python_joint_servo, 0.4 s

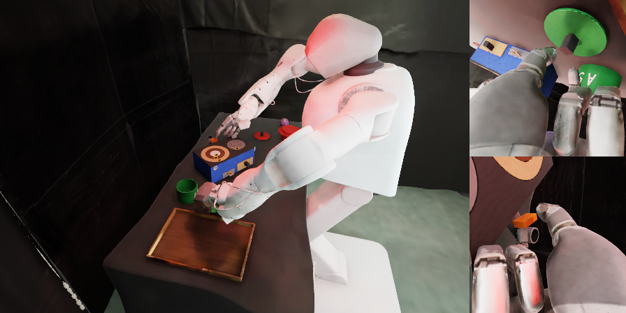R joints 100 -28 -36 82 30 -42 -13, 579 -67 114, 42 77 -48, -22 60 76, 29, tips -45 -76 198, -43 -114 198, -24 -78 95, -3 -79 90, 15 -86 80. L joints 96 -59 -49 84 -63 -26 13, 465 274 53, 8 -50 -86, 99 11 3, 30, tips -47 76 196, -46 114 195, -26 77 97, -6 79 92, 12 85 81. Camera 159 968 784, 24 -78 -58, -95 -30 0
right.servo_j([1.751, -0.493, -0.630, 1.429, 0.525, -0.732, -0.228])
right.gripper.move(0.029)
right.move_thumb(-0.045, -0.076, 0.198)
right.move_index(-0.043, -0.114, 0.198)
right.move_middle(-0.024, -0.078, 0.095)
right.move_ring(-0.003, -0.079, 0.090)
right.move_little(0.015, -0.086, 0.080)
left.servo_j([1.670, -1.028, -0.861, 1.460, -1.097, -0.459, 0.233])
left.gripper.move(0.030)
left.move_thumb(-0.047, 0.076, 0.196)
left.move_index(-0.046, 0.114, 0.195)
left.move_middle(-0.026, 0.077, 0.097)
left.move_ring(-0.006, 0.079, 0.092)
left.move_little(0.012, 0.085, 0.081)

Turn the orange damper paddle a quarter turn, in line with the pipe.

right.servo_j([1.753, -0.506, -0.627, 1.465, 0.529, -0.756, -0.214])
right.gripper.move(0.030)
left.gripper.move(0.032)
left.move_thumb(-0.046, 0.077, 0.195)
left.move_index(-0.046, 0.113, 0.195)
